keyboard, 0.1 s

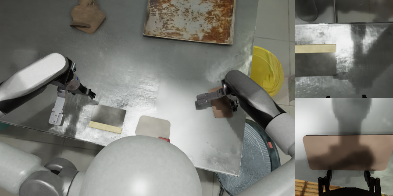R 387 996 267, 29 96 5, -13 -1 99, 69. L -266 887 262, 0 100 -1, -98 0 22, 69. Camera 1009, 0 96 27, 100 0 0

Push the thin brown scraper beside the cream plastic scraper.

R> a7 w1 q3
